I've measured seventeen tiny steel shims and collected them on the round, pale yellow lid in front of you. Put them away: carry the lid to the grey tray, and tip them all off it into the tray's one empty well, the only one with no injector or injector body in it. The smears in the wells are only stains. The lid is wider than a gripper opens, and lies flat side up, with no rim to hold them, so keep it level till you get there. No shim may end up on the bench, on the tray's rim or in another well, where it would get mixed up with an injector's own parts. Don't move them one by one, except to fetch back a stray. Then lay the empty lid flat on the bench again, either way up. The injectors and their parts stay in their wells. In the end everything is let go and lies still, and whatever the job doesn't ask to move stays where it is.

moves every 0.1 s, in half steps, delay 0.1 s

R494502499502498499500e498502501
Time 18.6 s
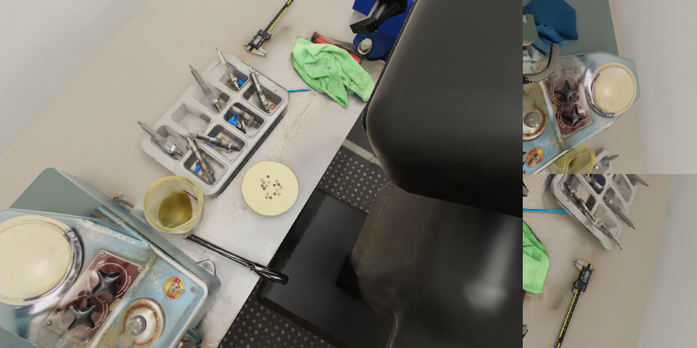C573 R547636386419559509512501599107e629616308 L445601196447557563577501564107e534618163

R480508492504492499500e494506502
R458516480510482501500e487510502
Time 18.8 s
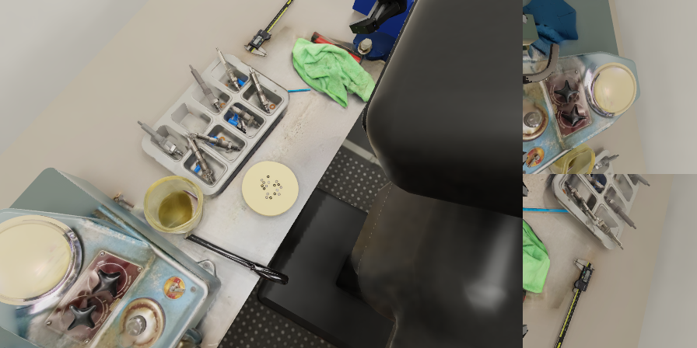C573 R546636386420559508511500599107e628617308 L445601196447557563577501564107e534618163

R438526464516474499500e481516503
R420534448519466497500e473520503
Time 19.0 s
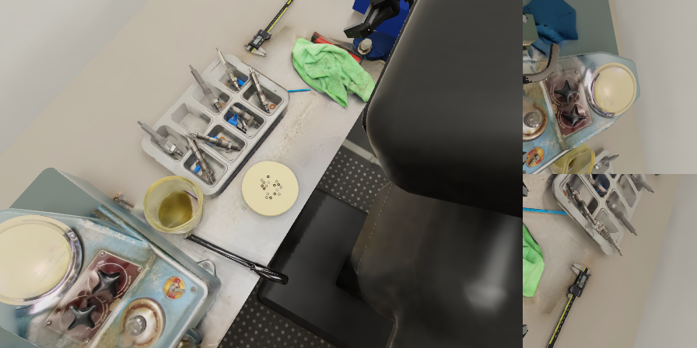C573 R541638384420559506503495600107e627618308 L445601196447557563577501564107e534618163

R404538427522456497500e467524505
R390540407525448498500e463526506
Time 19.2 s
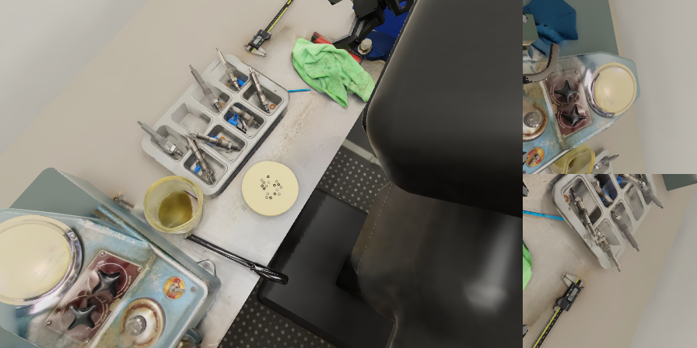C573 R533642379420560500490487599107e624620309 L445601196447557563577501564107e534618163

R386540383528442498500e460526505
R386540362532436498500e459524503
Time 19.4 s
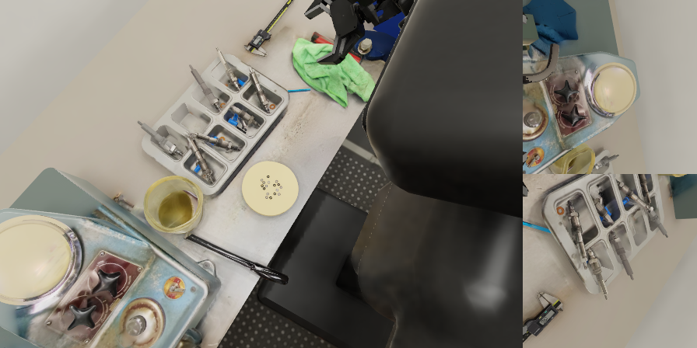C573 R523646369422562492472477593107e621622309 L445601196447557563577501564107e534618163

R393540343534430497500e456524503
R408538329535426498500e456524503
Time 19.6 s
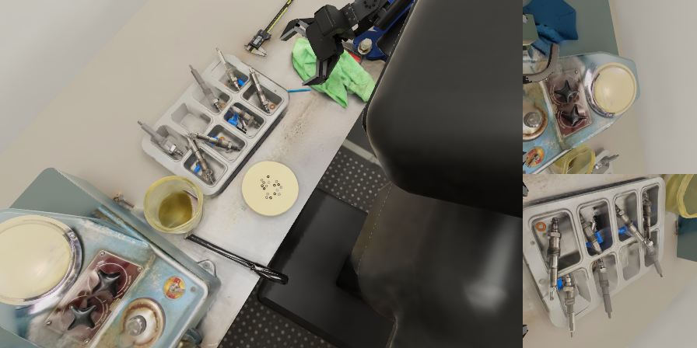C573 R512650355426565482451466580107e617625309 L445601196447557563577501564107e534618163

R423534323536424500500e458520502
R445534323536424500500e460518501
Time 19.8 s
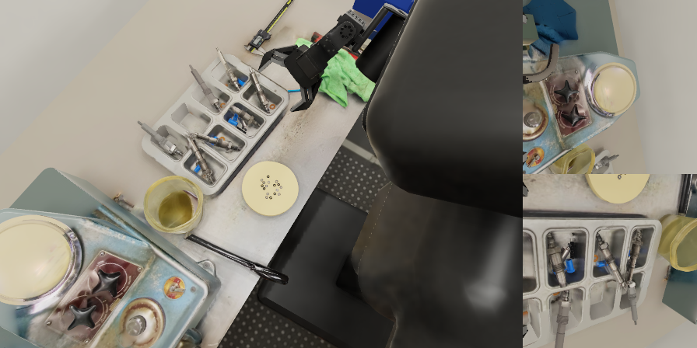C573 R503654338433569473431457559107e613627309 L445601196447557563577501564107e534618163

R463532332536428500500e463516498
R480530350534434501500e467512498
